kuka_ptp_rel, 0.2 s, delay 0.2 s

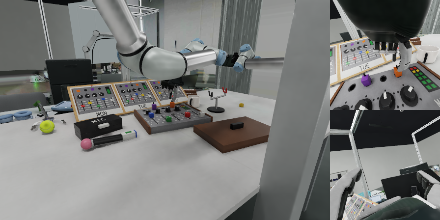R joints 85 -81 83 -190 -81 5, 771 -800 395, 59 71 37, 80 -53 -27, 94, tips 37 78 213, 34 190 206, 11 102 144, -14 105 142, -31 108 141. L joints -21 -176 -53 59 55 99, 575 -146 100, 0 0 -100, 98 -20 0, 44, tips -31 94 213, -33 150 214, -14 98 148, 10 103 143, 26 109 141. Camera -361 557 398, 78 -54 -31, -57 -82 0

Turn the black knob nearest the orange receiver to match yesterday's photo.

L: PTP_REL {A1 2.20, A2 -1.17, A3 -0.79, A4 6.99, A5 -4.43, A6 -5.53}
L: GRIP(51.0)
